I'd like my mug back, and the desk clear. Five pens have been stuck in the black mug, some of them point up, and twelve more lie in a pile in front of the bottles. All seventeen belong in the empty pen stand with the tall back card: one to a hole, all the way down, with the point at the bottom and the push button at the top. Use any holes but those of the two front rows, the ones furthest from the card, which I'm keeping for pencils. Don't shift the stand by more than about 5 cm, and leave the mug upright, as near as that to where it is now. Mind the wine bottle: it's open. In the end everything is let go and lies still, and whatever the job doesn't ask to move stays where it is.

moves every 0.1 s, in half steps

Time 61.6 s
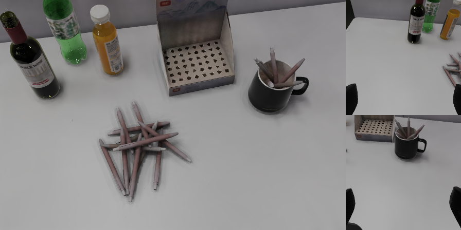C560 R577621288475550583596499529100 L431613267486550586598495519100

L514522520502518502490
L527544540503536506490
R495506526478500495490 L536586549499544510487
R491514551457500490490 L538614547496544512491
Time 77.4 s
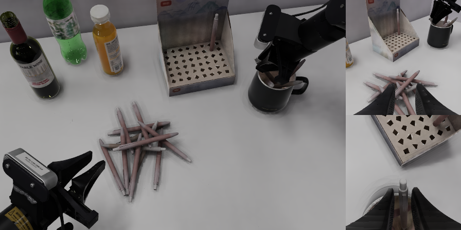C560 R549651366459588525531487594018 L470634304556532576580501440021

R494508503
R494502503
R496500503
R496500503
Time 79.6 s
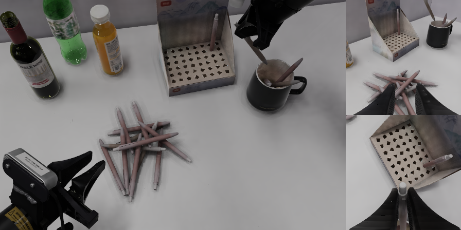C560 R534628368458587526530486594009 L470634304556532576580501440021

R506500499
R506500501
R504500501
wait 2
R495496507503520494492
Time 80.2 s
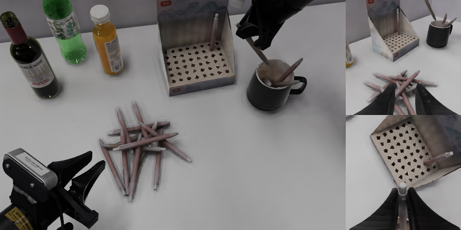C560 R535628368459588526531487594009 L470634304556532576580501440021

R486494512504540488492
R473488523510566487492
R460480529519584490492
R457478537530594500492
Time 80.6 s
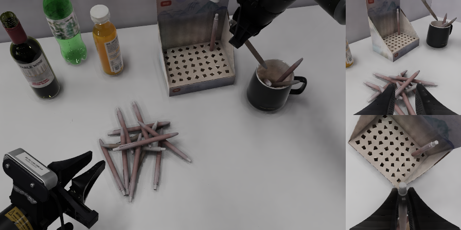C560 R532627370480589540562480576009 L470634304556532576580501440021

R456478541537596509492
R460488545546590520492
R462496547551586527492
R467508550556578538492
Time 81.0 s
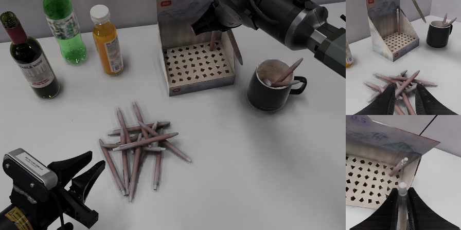C560 R527626377503575566592473528009 L470634304556532576580501440021

R473520551559572546492
R479532554554556551492
R483538554552542551492
R483542552534522535492
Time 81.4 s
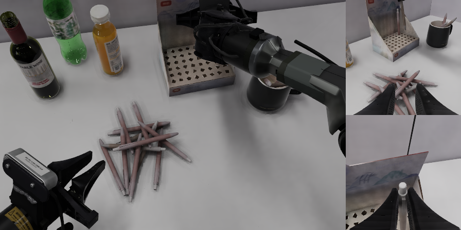C560 R525631386512554583599495489009 L470634304556532576580501440021

R485544551518508518492
R489536539505498505492
R492522531
R493506519
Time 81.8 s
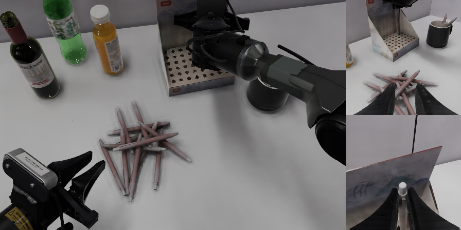C560 R524638392512551585599500485009 L470634304556532576580501440021

R493498509
R493496505
R494496503
R494496503
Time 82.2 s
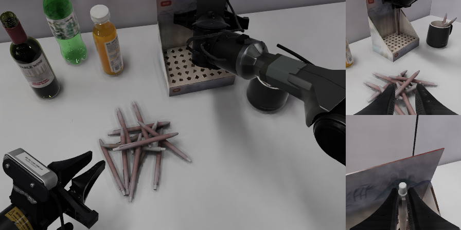C560 R524638393512551585599501486009 L470634304556532576580501440021

R494496501
R494496501
R496498501
hold
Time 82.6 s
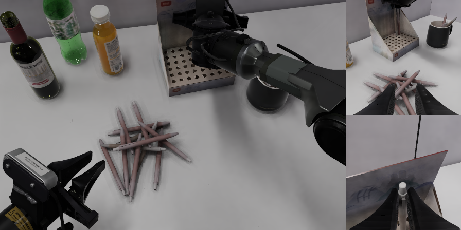C560 R523637393511550586599501487009 L470634304556532576580501440021

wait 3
R498502498
R498504498
R498508498
R498512498
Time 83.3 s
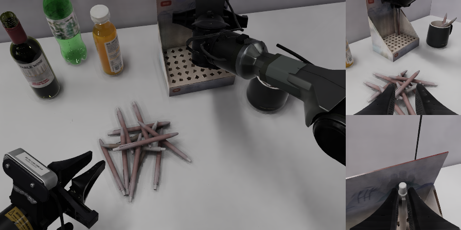C560 R523637393511550586599500487009 L470634304556532576580501440021

R498516498
R499518496
R499520496
R499522494
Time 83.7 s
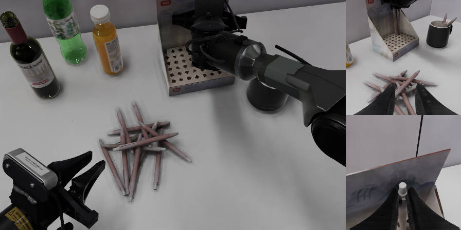C560 R523638394511549586599500488009 L470634304556532576580501440021

R501524494
R501524494
R501520494
R501516494
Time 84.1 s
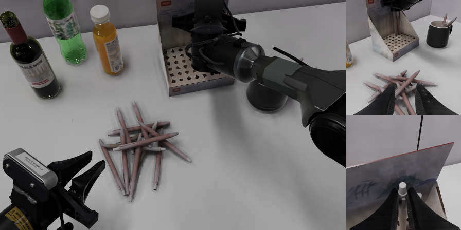C560 R523640393511549586599500488009 L470634304556532576580501440021

R501512494
R501512494
R501510494
R501512494
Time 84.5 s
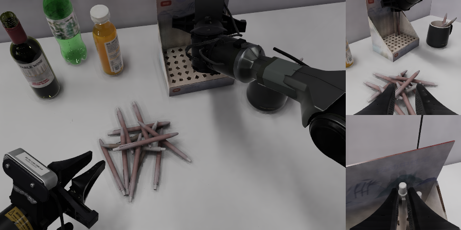C560 R523641393510550586599500488009 L470634304556532576580501440021

R501508496
R501506496
hold
hold
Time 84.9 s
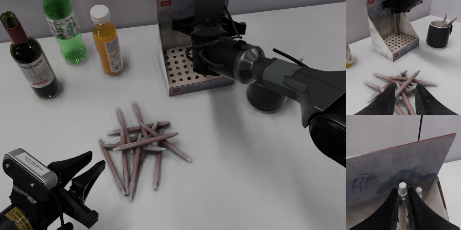C560 R523642393510550586599501488009 L470634304556532576580501440021

hold
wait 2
R500506500
R498514500
R498520500
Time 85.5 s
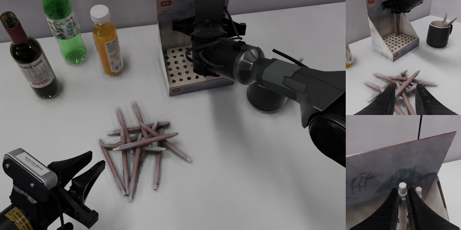C560 R523643393510550586599501487009 L470634304556532576580501440021

R498526498
R498528498
R496528497
R496520499500498500514
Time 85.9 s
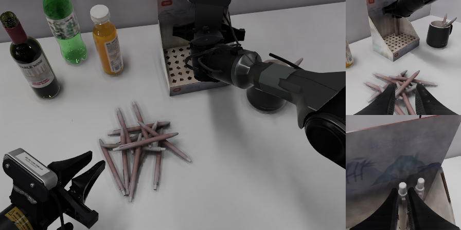C560 R523646393511550586599501487010 L470634304556532576580501440021

R496512499500498500509
R496504499500500500506
hold
hold
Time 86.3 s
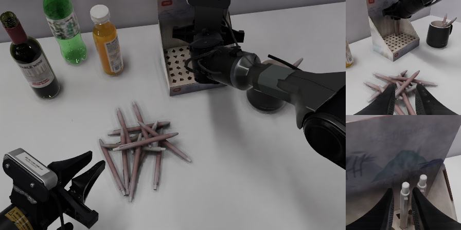C560 R523647393510550586599501488018 L470634304556532576580501440021

hold
R496494481
R496490465
R525476433491488507500
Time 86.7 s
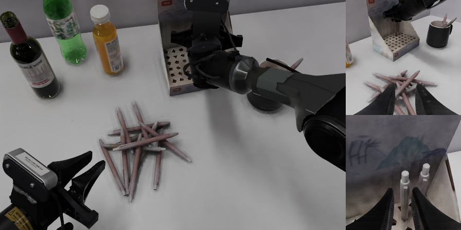C560 R522648389509552585599500489018 L470634304556532576580501440021

R554460410486476514500
R595448409482466530500
R624450419480466542500
R641468424479472550500
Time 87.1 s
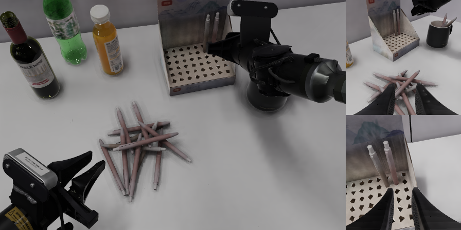C560 R538642374486561578599517504018 L470634304556532576580501440021

R643484422477476551500
R633500421477484553500
R623508421479488554500
R599508434484494548500
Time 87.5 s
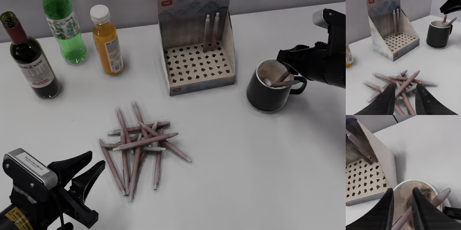C560 R561643362464563568589546505018 L470634304556532576580501440021

R582506446488498543500
R561508462494500531500
R548512472497498522500
R524514489498496512500
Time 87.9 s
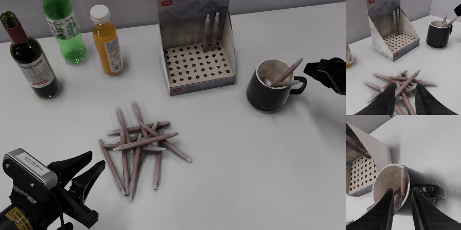C560 R572645356454560566580560501018 L470634304556532576580501440021

R503514504499498508500
R495512505
R495502505
R495496505
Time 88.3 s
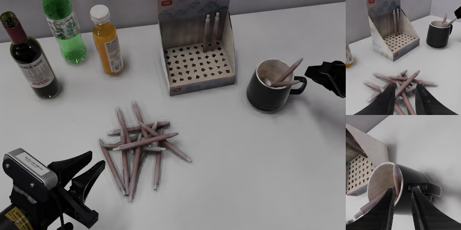C560 R573647356453560565579562500018 L470634304556532576580501440021

R496496503
R496496503
R496496503
R496496503
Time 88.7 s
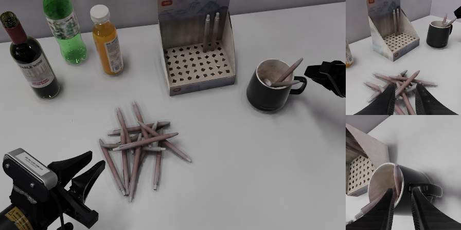C560 R572647356452559565578562501018 L470634304556532576580501440021

R496496501
R498496502
hold
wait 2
R486512518503496496500
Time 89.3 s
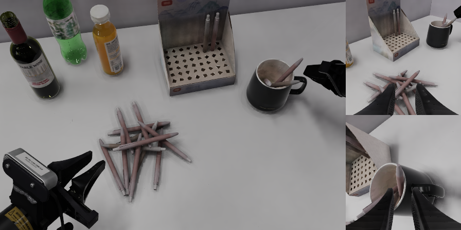C560 R571647357452559565578562502018 L470634304556532576580501440021

R469528534505492495500
R469534538503494494500
R479532536
R490524527
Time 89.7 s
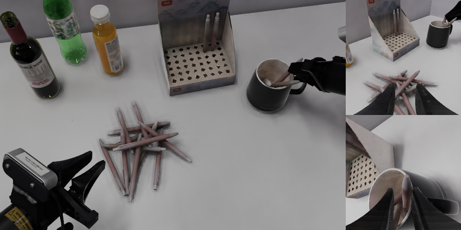C560 R566651362449558564578562506018 L470634304556532576580501440021

R493520521
R498514512
R503510506
R506510501
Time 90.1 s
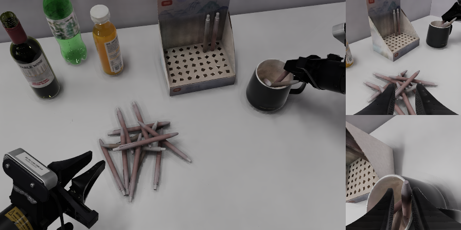C560 R565652364450558565579562506018 L470634304556532576580501440021

R506510499
R506510499
R506510499498500498482
R504508499498500498482
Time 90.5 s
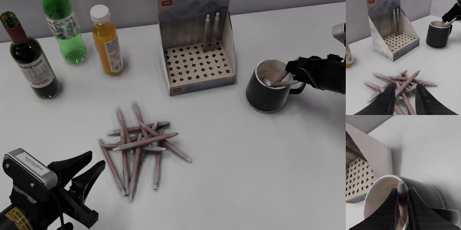C560 R565652365450558565579561506010 L470634304556532576580501440021

R502506498498500498491
R502506498498500498492
R502506498498500498492
R512486504
R523466509
R538432517503504504492
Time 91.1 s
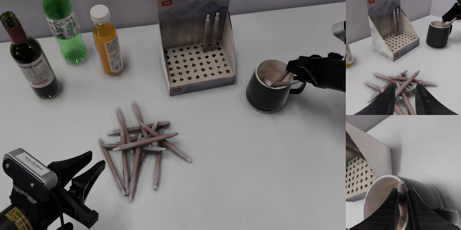C560 R566652365450560563580560506009 L470634304556532576580501440021

R553400525509508511492
R557372530516510518492
R553360529519508523492
R530396516516504518492
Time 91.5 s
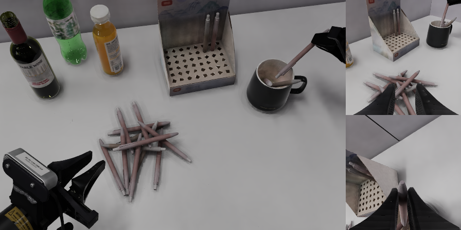C560 R576635371450552570575565505009 L470634304556532576580501440021

R512436504511500511492
R499468496505498507492
R495476495503498504492
R496476497
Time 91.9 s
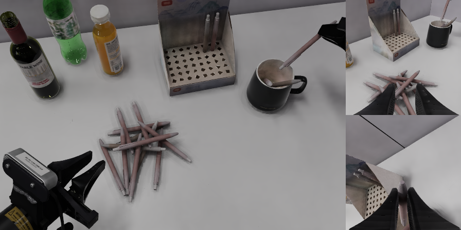C560 R576632371449549571574567506009 L470634304556532576580501440021

R496478497
R498480498
R500486498
R500492500
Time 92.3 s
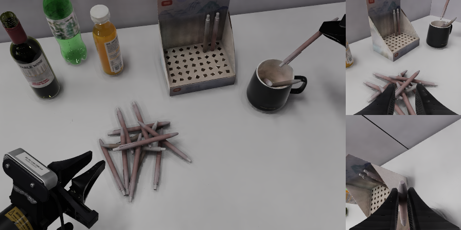C560 R576630371448548571573568507009 L470634304556532576580501440021

hold
hold
hold
R469490494505498507492 L507498511490492485500
R435480485510494515492 L513496522480484467500
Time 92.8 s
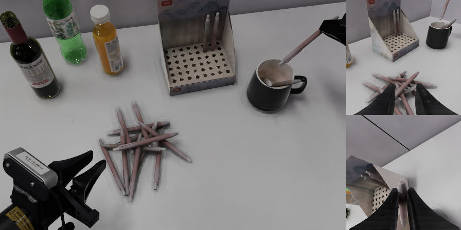C560 R574628371448546572572569508009 L470633305556531577581497442021

R389470473515490526492 L523496539465474445500
R356466463518486533492 L530496550455464430500
R338472459516484534492 L533496557450458419500
R336478456514484532492 L531496556448456417500
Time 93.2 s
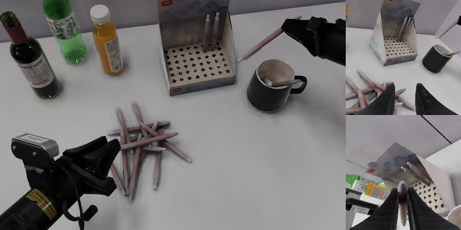C560 R551623366436530571558579520009 L475632313552528580581454463021

R338494457510486530492 L531498556451454415505
R338508457507488525492 L533498557453452415505
R356520463504490519492 L531498555455452415500
R373528469500494514492 L529498554457450416500
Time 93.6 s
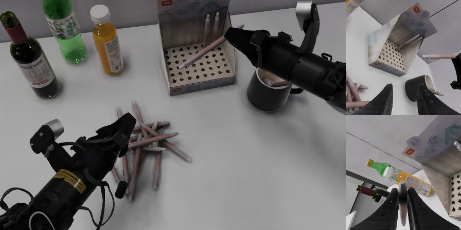C560 R524621359427516566545585528009 L481631322543527586554416499025

R400526475499496510492 L529500552461450414500
R422524480499498506492 L530502550463450414500
R445518487 L528502548465450415500
R459512491502500502492 L526498548467450413500
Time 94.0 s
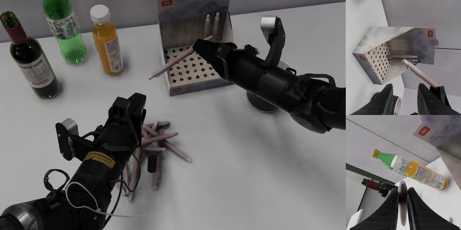C560 R512624356425514565541587528009 L486631330529528592505404527025

R476510497 L526498546471448414500
R488510498 L527502544471450414500
R494508499 L522506535475458428500
R494508499 L517506526481466441500
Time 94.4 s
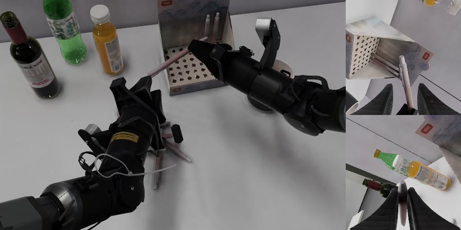C560 R510624356426513566540587528009 L490630338516530594454418534025

R494508499 L510508513488480466500
R494508499 L507510505494492485500
R496506499 L504508501
R496504499 L504506501
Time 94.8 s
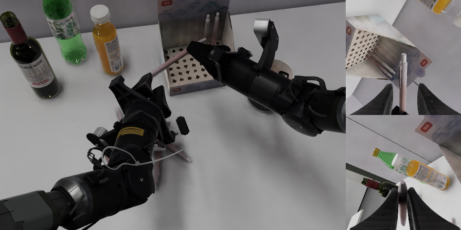C560 R510625355425514565541587529009 L491630339513532594443425533025

L504506501
L504506501
L504506499
L504502499
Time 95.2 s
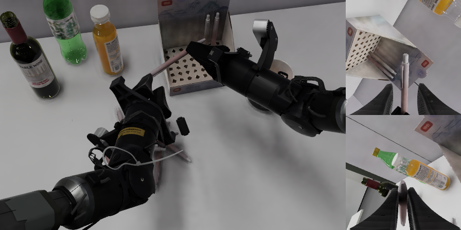C560 R509625355425513565541587529009 L491631339513532594443425533025

hold
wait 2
L501508522
L500516544
L499518552
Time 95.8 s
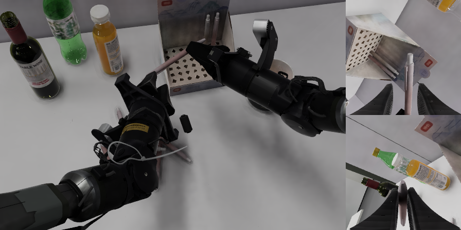C560 R509625355425513565541587529009 L493633342514532594444425534025

L497516552500500502500
L499510540
L500508532
L497504520
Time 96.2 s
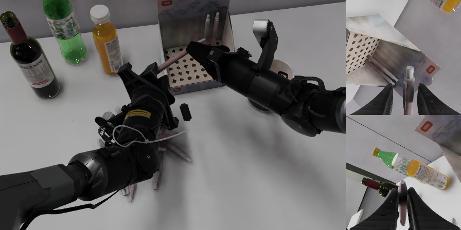C560 R509625355425513565541587529009 L493635348514533593444424535025

L494502511
L493498505
L493498505
L493498505
L493498505500498500474
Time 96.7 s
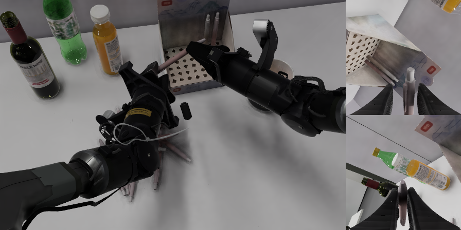C560 R509625355425514565541587529009 L493635349514533593445424535019

L494498503500498500474
L498500500500500500488
L496500499500500500490
L498500500500500500490
L498500500500500500490
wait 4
R500498498500500500522
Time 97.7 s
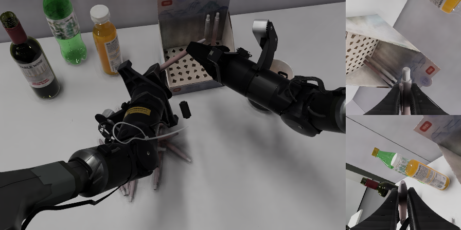C560 R509625356426514565541587529012 L493635349514533594444424535010

R500500498500500500522
R514498488500500500515
R527498477
R566506458510498487500
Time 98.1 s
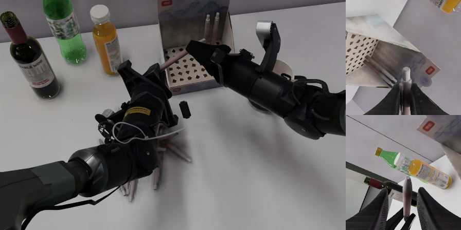C560 R511624353425512565540587529030 L493635349514533594444424535010

R598516446518494474500
R629530442537490448495
R640540444551486430495
R646548445559484419494 L507500509503506521490
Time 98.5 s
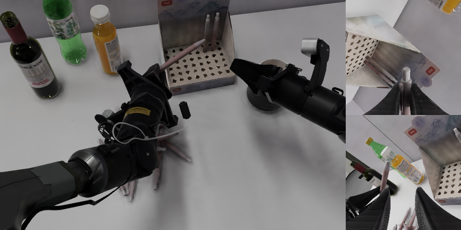C560 R533626346426518565558566547025 L493635349514533593445424535010

R646552445558484415500 L516498518507512539490
R632548449551486422500 L528498534511522568490
R617544453542488429500 L536498545515528587490
R592538460532490442500 L540498552516530597490
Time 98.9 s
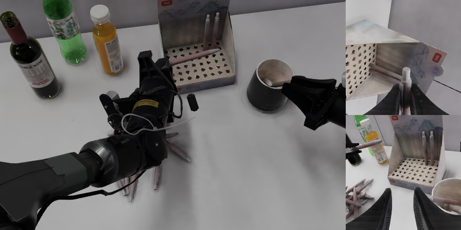C560 R555632339431529567572523565022 L497635354515532594482408534010

R575532465525492451500 L540500552517532601490
R552526474515494466500 L540500552517532601490
R537522481509496475500 L542500552517532601490
R520516484504498484500 L542500552519532601490
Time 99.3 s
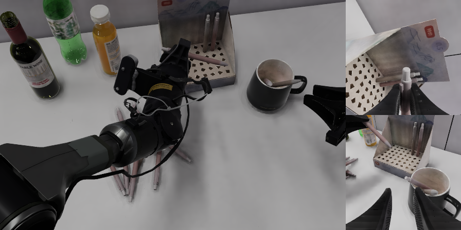C560 R564634336435534567573503569022 L503635363516531594540411523010

R511512489501498492500 L542498552521532602490
R505510493 L540498552521530600490
R505510495 L540498552521530600491
R505510495 L539498554523530600490
